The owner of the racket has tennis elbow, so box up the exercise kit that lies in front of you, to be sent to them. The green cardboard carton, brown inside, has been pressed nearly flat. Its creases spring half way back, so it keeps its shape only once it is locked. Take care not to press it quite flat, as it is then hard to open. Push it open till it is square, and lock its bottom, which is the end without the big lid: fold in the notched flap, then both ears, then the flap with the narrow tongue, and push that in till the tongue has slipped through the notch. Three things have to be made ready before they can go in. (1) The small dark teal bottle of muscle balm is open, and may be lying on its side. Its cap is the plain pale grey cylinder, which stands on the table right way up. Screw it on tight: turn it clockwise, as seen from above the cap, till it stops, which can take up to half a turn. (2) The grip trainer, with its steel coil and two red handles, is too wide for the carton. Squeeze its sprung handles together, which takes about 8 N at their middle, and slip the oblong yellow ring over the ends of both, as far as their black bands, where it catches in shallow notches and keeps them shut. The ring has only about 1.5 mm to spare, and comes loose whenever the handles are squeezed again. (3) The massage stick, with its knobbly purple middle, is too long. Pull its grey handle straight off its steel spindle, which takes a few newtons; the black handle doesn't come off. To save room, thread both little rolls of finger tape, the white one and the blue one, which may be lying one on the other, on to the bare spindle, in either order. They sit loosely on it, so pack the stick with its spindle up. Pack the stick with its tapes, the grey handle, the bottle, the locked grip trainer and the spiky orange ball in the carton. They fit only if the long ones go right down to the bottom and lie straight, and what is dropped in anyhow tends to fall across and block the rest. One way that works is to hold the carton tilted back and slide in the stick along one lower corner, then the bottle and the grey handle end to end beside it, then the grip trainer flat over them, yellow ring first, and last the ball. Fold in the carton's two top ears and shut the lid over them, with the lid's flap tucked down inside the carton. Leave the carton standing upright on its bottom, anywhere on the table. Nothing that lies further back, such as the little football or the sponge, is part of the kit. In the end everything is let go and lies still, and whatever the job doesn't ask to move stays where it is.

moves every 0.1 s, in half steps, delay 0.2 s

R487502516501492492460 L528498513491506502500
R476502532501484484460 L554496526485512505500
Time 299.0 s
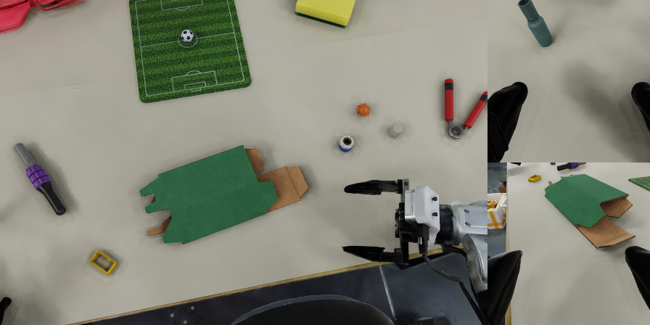C570 R535657286402519509510501600082e578640238 L405663264517550585591525467081e438629206

R470508541500480480471 L574492538480520507500
R470514539496480477489 L577488545480520508500
R470516539496480477500e490474575 L575488543480520510500
R473514538497480475500e488468575 L574490540480518508500
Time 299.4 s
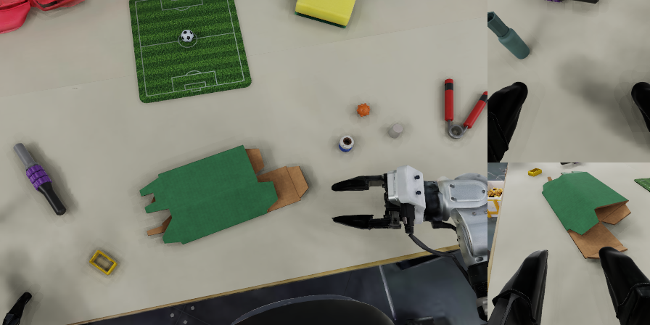C570 R531656292404527501500498600040e577639246 L414663267522559578588523458081e438628203

R473514538496480477500 L574492538478518508500
R468512539498478479500 L575492536478518508500
R472516540498480477500 L575492536478518508500
R485514524497488483500 L575492536478516508500
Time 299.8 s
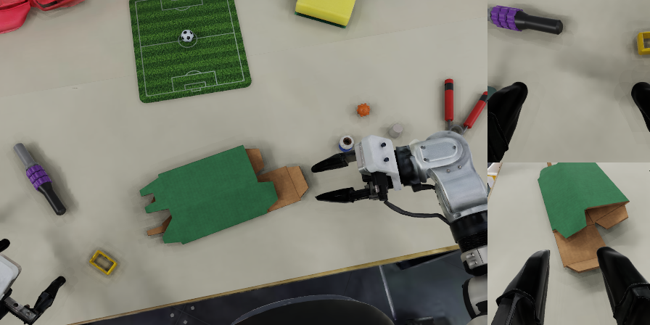C570 R524657301410541487485499599038e573634260 L428661274527571565580521443081e436623205

R499512508498496491500e494480521 L573494534478516508500
R502504500e507482507 L572496530477516506500
R498496502 L572502526475516505500
R493494503 L573504524474516507500
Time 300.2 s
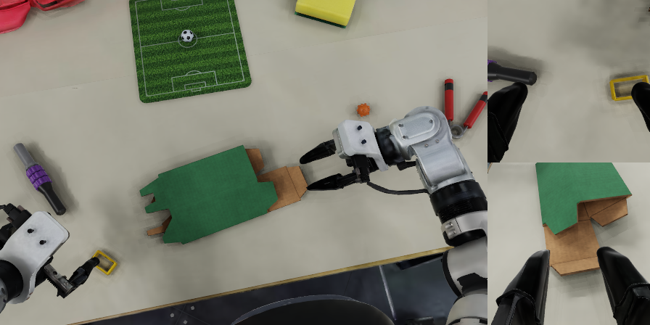C570 R523660303414547481480502598038e569632266 L440659281530578554572518433081e433619212

R497492506 L569506521474514509500
R497492507 L566510518471514511500
R497490507 L565512520470516511500
R497490507e504482509 L561510522471514511500
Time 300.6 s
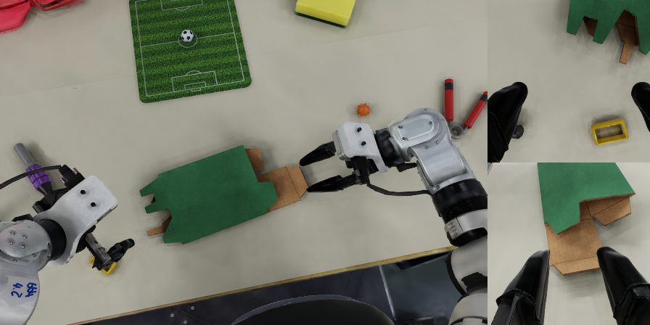C570 R522660303414547481479502598038e570630267 L456657288533586539563511423081e433617229

R497492506e506480509 L558508525473512511500
R497492504 L558504529475512512500
R495494503 L557500533477514512500
R497492506 L557498535477514514500
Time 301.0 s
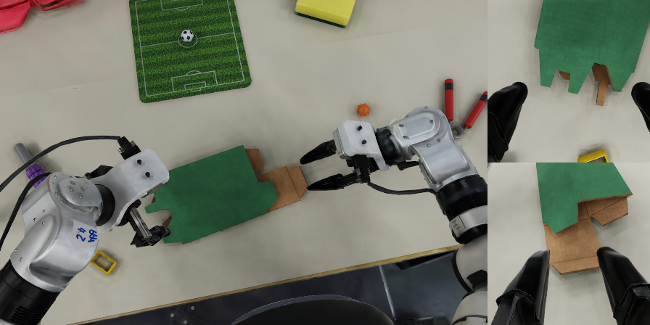C570 R522660303414547481479502598038e570629267 L467657292533592523554502416081e437616244

R499490508 L557496535477512512500
R499490508 L552496536481512513500
R499490508 L531496528488506508500
R499490508 L523492527492506509500
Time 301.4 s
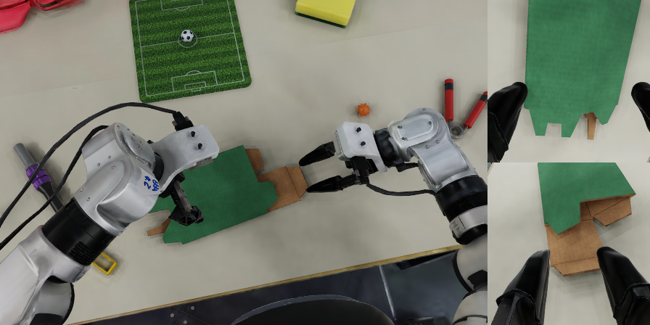C570 R522660303414547480479502598038e571628267 L481657298529596503543490411081e449613259

R499492508 L526488525495506507500
R499492508e502484509 L529486528497508506500
R499490508e502482509 L522488524497506506500
R497492506 L516486523499504506500e537470517
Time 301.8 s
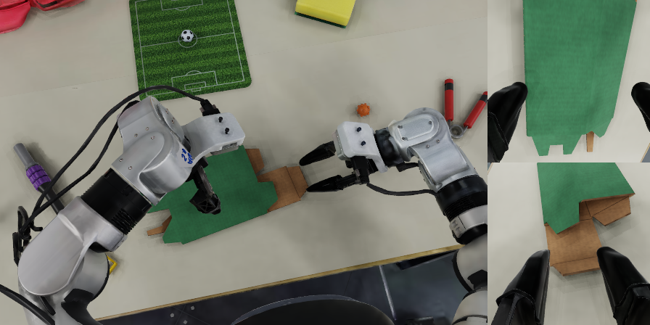C570 R522660303414547481479502598038e571628267 L486657300526596496540485410081e457610265

R497494504 L514486521501504504500e534470513
R499492508 L517488515500504502500
R499490508 L518490514498504502500
R499492508 L517486515500504502500
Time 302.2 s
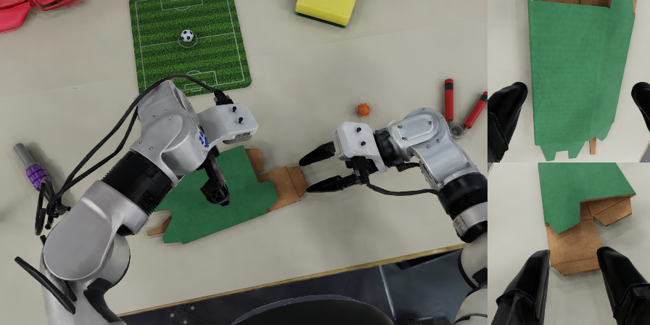C570 R522660303414547480479502598038e571627268 L489657302524597491538482409081e464607268

R497490507 L513486517502504502500
R499490508 L508486514
R497490507 L502486513506502503500
R497490506 L500484512506502503500
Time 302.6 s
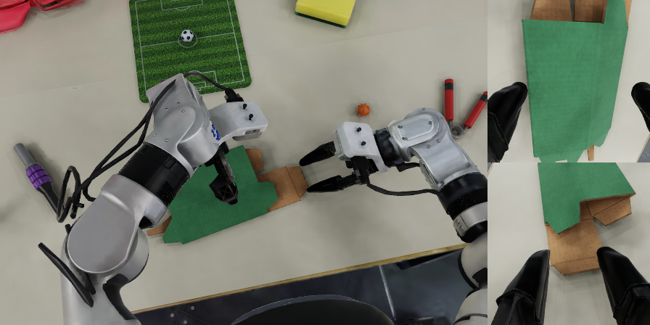C570 R522660303414547480479502598038e571627268 L492657303525596488536479409081e468607269

R499490506 L500484512506502503500
R499490506 L500486512505500505500
R499492508 L502486511505502505500
R499492508 L502486511507502503500
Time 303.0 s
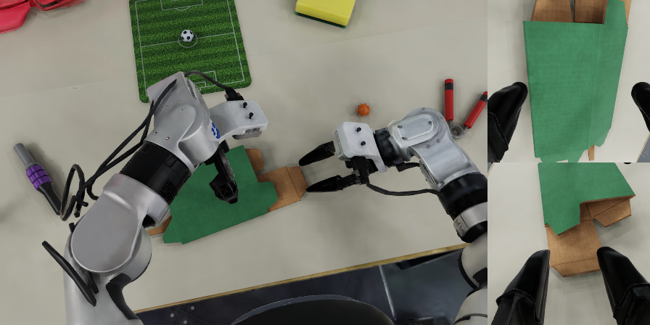C570 R522660303414547480479502598038e571627268 L492657303525596487536479409081e468607269

R499492508 L500486512507502503500
R499492508 L502486513507502503500
R499492508 L500486512506500503500
R499492508 L502486511506500503500
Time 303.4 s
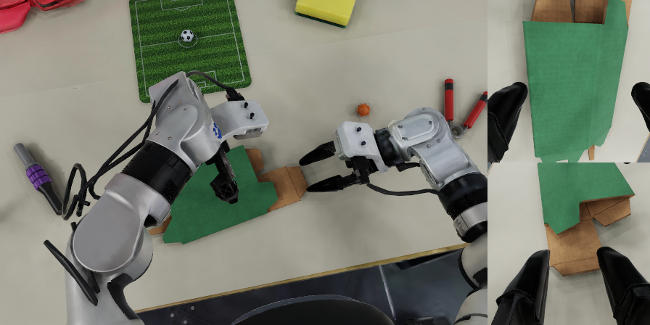C570 R522660303414547480479502598038e571627268 L492657303524596487536479409081e469607269

R497492507 L502486511506500503500
R497492507 L502486511506502503500
R497494506 L502486511507502503500
R497494504 L502486511507502503500
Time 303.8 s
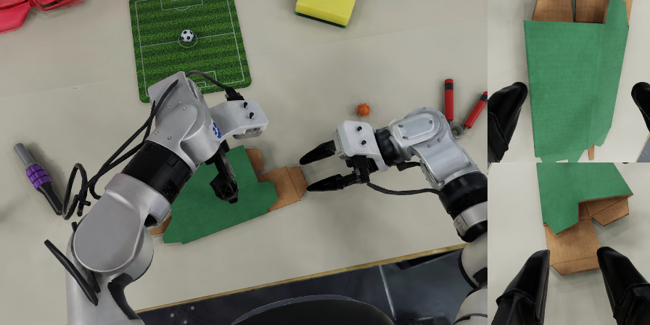C570 R522660303414547481479502598038e571627268 L492657303524596487536479409081e469607269

R497494504 L502486511507502503500
R497494504 L500484512506500503500
R497494504 L500484510506500501500
R497494504 L500484510506502503500
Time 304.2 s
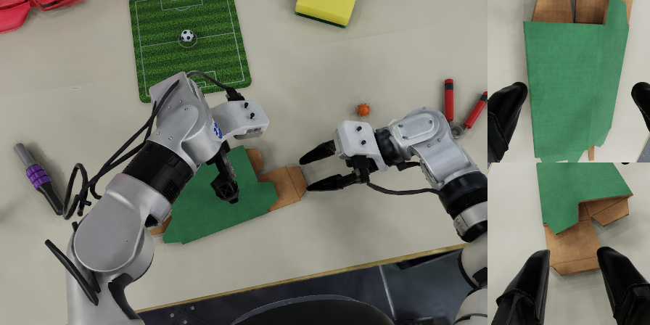C570 R522660303414547481479502598038e571627268 L492657303524596487536479409081e469607269

R497494504 L502486511507502503500
R497494504 L500486512506500503500
R497494504 L500486512507502503500
R497494504 L500486512506502503500
R497494504 L500486510506502503500
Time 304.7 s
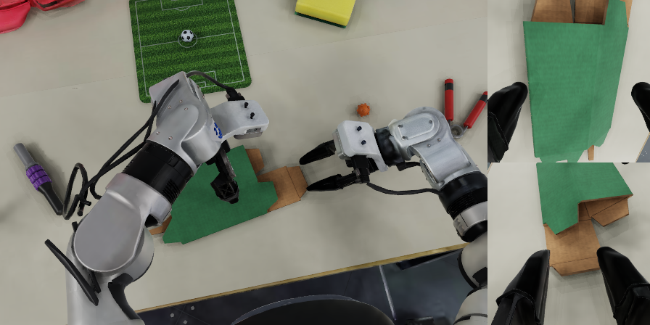C570 R522660303414547481479502598038e571627268 L492657303524596487536479409081e469607269

R497494504 L498486510506500503500
R497494504 L500484510507502503500
R497494504 L500484510507500503500
R499494504 L500486512507500503500
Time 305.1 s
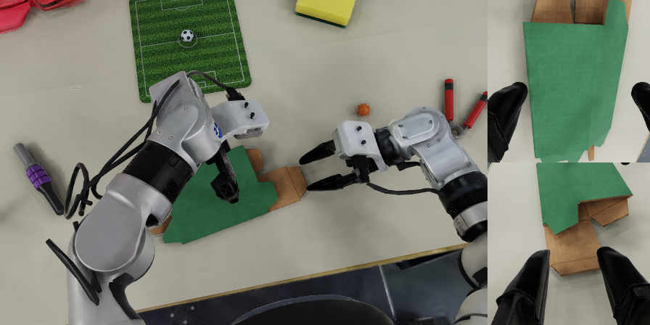C570 R522660303414547481479502598038e571626268 L492657303524596487536479409081e469607269

R499494504 L498486512506500501500
R500496502 L498484512506500501500
R499496504 L500484512506502501500
R499496504 L500486512506500503500
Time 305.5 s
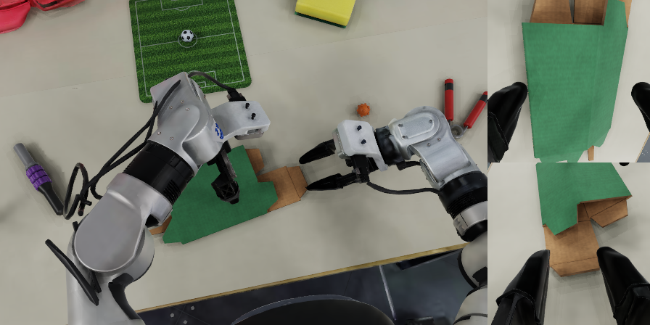C570 R522660303414547481479501598038e571626268 L492657303524596487536479409081e469607269

R500496502 L498486512506500503500
R499496504 L500486510506500503500
R498496502 L502486511507502503500
R500496502 L500486510507502503500
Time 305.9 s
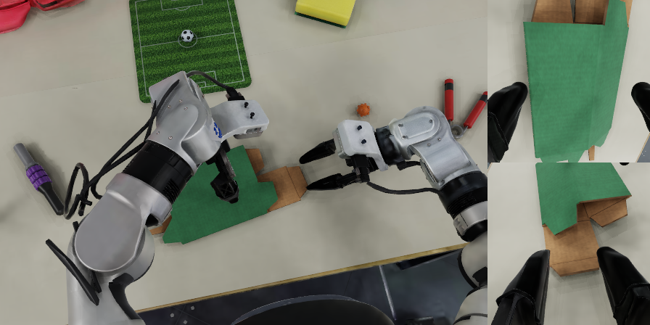C570 R522660304414547481479501598038e571626268 L492657303524596487536479409081e469607269

R474514499 L500486510507500503500
R452532495 L500484510506500503500
R441542491500502498500 L498484512506500501500
R464548495 L498484512506500501500
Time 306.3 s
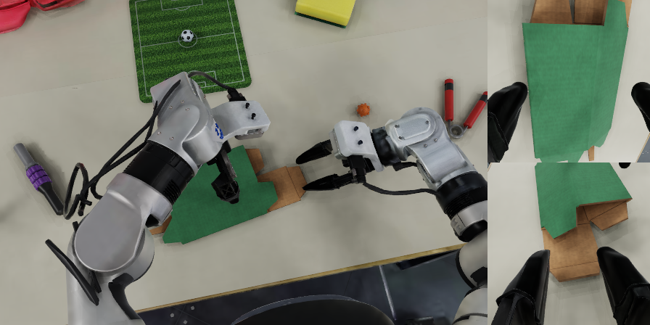C570 R519661303413546481479501598038e570627268 L492657303524596487536479409081e469607269

R484552499 L500486512506502501500
R500540502 L500486512506500503500
R504528503 L499498518506500503500
R504520501 L500508520506502503500e522494504
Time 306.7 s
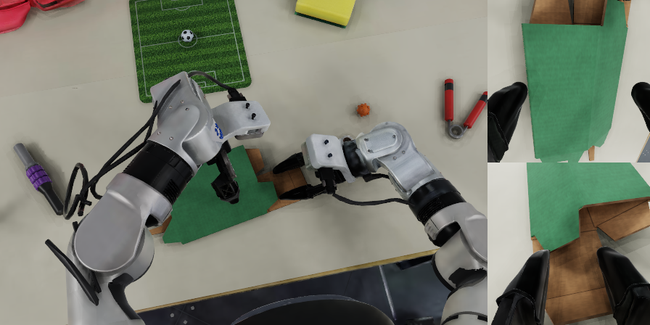C570 R512669302413545482481501598038e565632269 L492657303524596487536479409081e470607269

R504524499 L500512522507504503500e526496503
R504526499497502495500 L498510520506502501500
R505526497497502493500 L501500516506502501500
R507530495496504491500 L502500513
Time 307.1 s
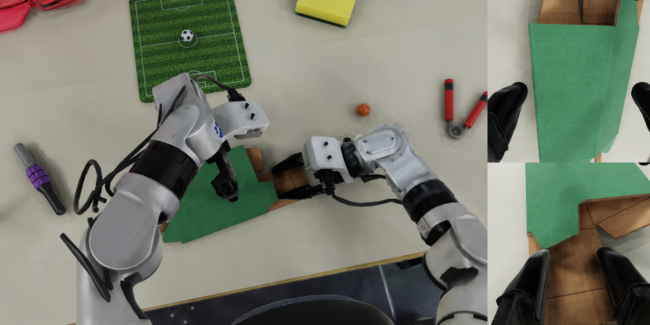C570 R512669303412543482479498598038e563633269 L492661305524596487535479408081e472608269

R507536495496504491500 L500502508
R507540493496502491500 L503506507
R511544494494504491500 L502506509
R514546492492504488500 L502502509
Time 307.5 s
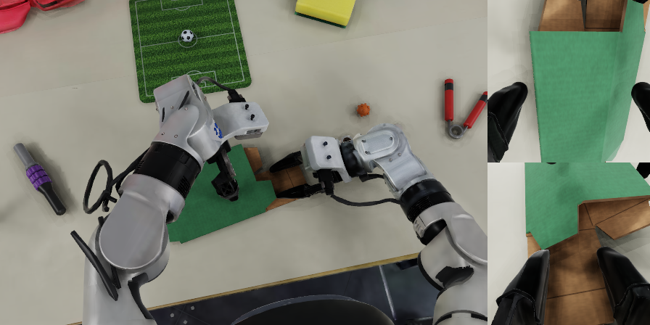C570 R511669304411542482478496598038e561633270 L492663305524596488535480408081e473609269

R514546490490506486500 L500496508
R516546489490506486500 L500492508506502503500
R516546489490506486500 L500490508
R516546489490506486500 L498490510
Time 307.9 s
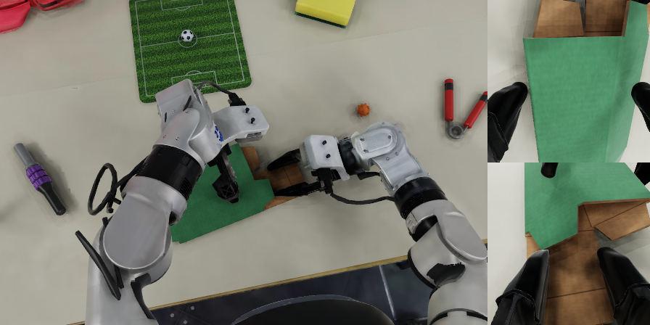C570 R511669304410541481477494597039e559633271 L492665305524596488534480408081e474610269

R516546489489506484500 L498490510
R516546489489508484500 L498490510
R517546487489508484500 L499490508
R517546487491506484500 L499490508
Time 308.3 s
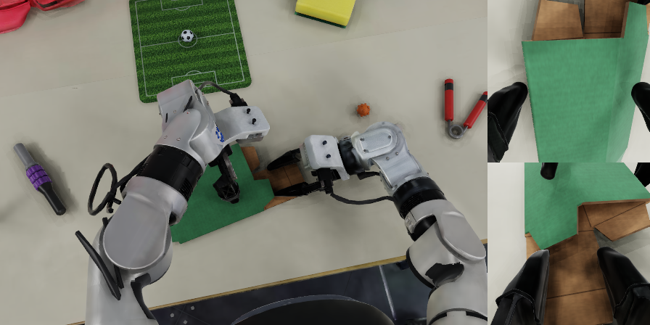C570 R511669304410540481477494597039e559633271 L492665305524596488534480408081e474610269

R517546487491504484500 L500490508
R517546487491504484500 L498488510
R517546487489506484500 L498488510
R517546487489506484500 L499488508
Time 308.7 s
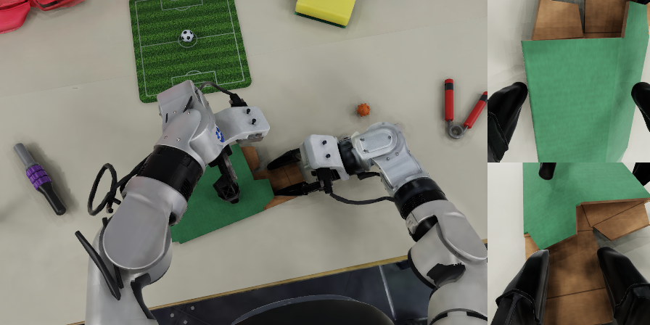C570 R510669304410540482478494597039e559633271 L492665305523596488534480408081e474610269

R517546487491506484500 L500488508
R517546487490504486500 L500488508
R517546487490504486500 L498488510
R519546487489506484500 L500488510
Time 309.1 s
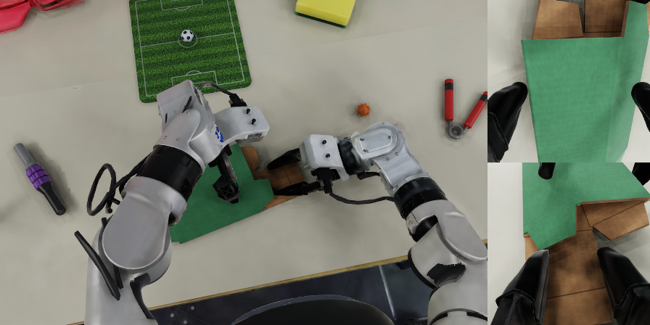C570 R510669304410540482478494597039e559633271 L492665305523596488534480408081e474610269

R517546485489506484500 L500488510
R517546485489506484500 L500488510
R517546485489504484500 L500490508
R517546485489504484500 L502490509
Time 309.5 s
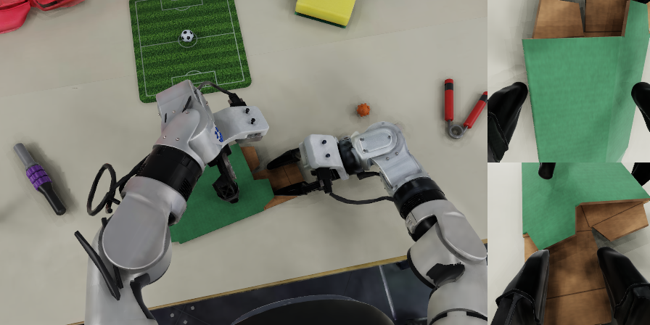C570 R510669304410540482478494597039e559633271 L492665305524596488534480408081e474610269

R517546485489504484500 L503490507
R517546485489504484500 L500488508
R517546485491504484500 L500488508
R517546485490504486500 L498488510
R517546485488504486500 L500488508
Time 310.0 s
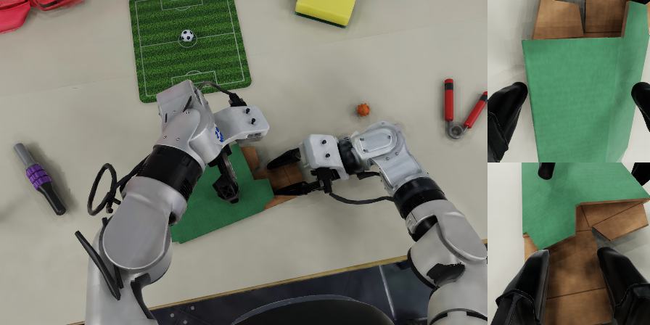C570 R510669304410540482478494597039e559633271 L492665305524596488534480408081e474610269

R517546485489504484500 L500490500
R519546485489506484500 L499490494504498503500
R517546485489506484500 L500490488
R517546485489504484500 L503488486504496501500
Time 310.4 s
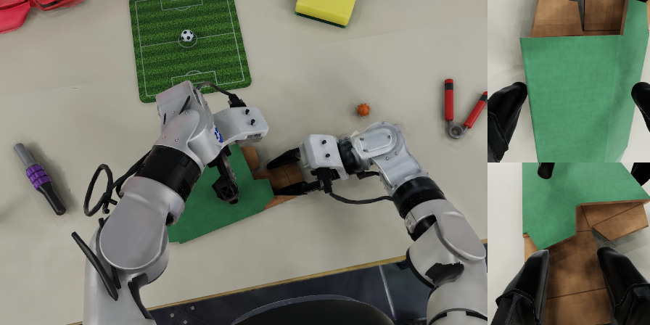C570 R510669304410540482478494597039e559633271 L491665305523597488535480408081e472610269

R517546485489504484500 L506482489
R519546485489504484500 L510476492
R519546483488504486500 L512472492
R519546483488504486500 L514470492
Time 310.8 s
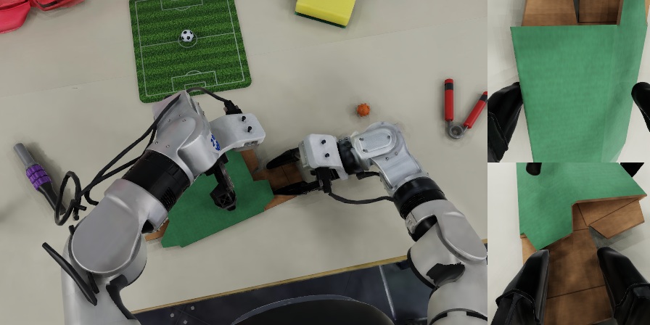C570 R510669305410540483478494597039e559633271 L490664302522597490538482409082e467609268

R519546485489504484500 L514470490
R519546485489504484500 L514470490
R519546485489504484500 L516472489
R519546485489504484500 L517474487
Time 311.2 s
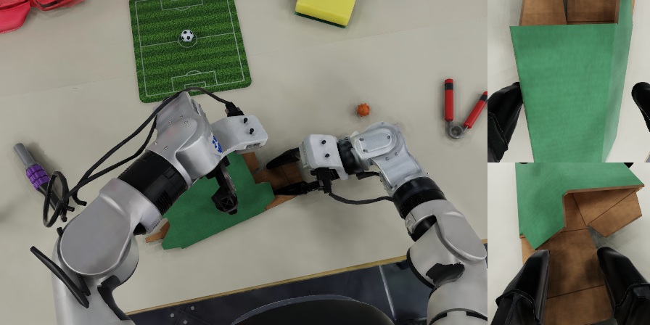C570 R510669305410540483478493597039e559633271 L491661300522597489538482409082e465607268

R519546483489504484500 L517476485
R519546483489504484500 L517476485
R519546483489504484500 L517478485
R519546483489504484500 L517478487
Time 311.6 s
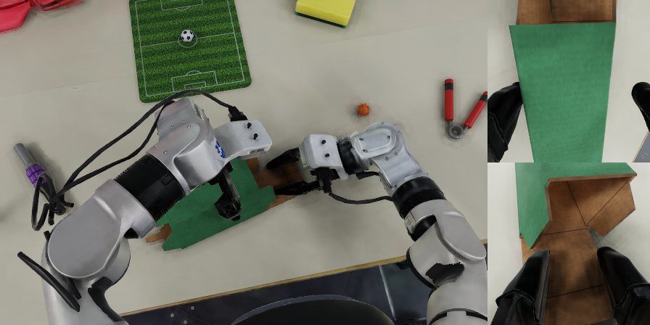C570 R510669305410540483478493597039e559633271 L493660297522597489538481409082e463606267

R519546485489504484500 L513494494510502502500
R519546485489504484500 L510508502516502503500
R519546483489504484500 L507506503512502502500
R519546483488504486500 L505504507514502503500
